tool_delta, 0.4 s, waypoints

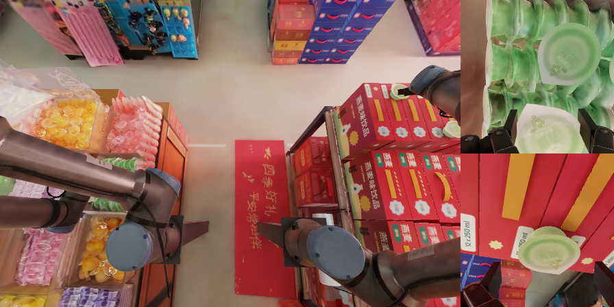R 674 637 466, -13 87 48, -97 0 -25, 87. L -600 914 166, 0 100 0, -99 0 -12, 61. Camera 1017, -2 95 32, 100 2 0

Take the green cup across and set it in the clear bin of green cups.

R507502508500500500501 L500500500500500500485
